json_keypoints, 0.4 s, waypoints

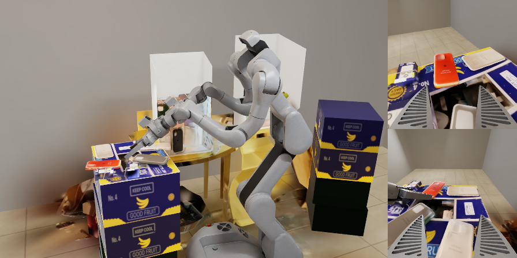R 485 -248 117, 83 17 -53, 19 -98 -1, 119. L 620 -76 68, 74 -21 -64, -27 -96 1, 108. Base. Camera 645 1653 815, -19 -92 -34, -98 21 0
{"right": {"points": [384.8, -267.5, 180.5, 471.4, -179.5, 117.5, 498.0, -315.8, 116.7]}, "left": {"points": [531.1, -50.4, 145.4, 602.4, -137.1, 68.8, 636.9, -14.3, 68.0]}, "base": [0.0, 0.0, 0.000]}

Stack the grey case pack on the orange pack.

{"right": {"points": [384.7, -267.5, 180.6, 471.4, -179.6, 117.5, 497.9, -315.9, 116.8]}, "left": {"points": [413.4, -31.0, 142.6, 467.5, -128.0, 64.1, 522.6, -12.2, 63.6]}, "base": [-0.1, 0.0, 0.000]}
